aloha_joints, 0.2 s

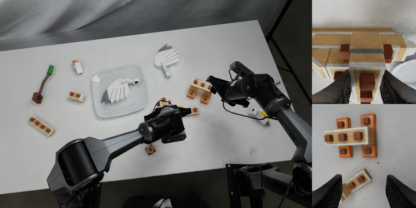R joints 5 79 -48 12 45 37, 293 -240 145, 35 19 -92, -55 -75 -36, 50. L joints -58 114 -81 31 56 96, 263 -42 101, 48 3 -88, -5 100 0, 31. Camera -20 -13 840, 40 1 -92, -11 -99 -6
[-1.017, 1.993, -1.420, 0.548, 0.976, 1.669, 0.31, 0.085, 1.375, -0.845, 0.204, 0.778, 0.640, 0.51]

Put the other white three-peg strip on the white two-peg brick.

[-1.019, 1.998, -1.402, 0.553, 0.958, 1.656, 0.00, 0.085, 1.375, -0.845, 0.204, 0.778, 0.640, 0.51]
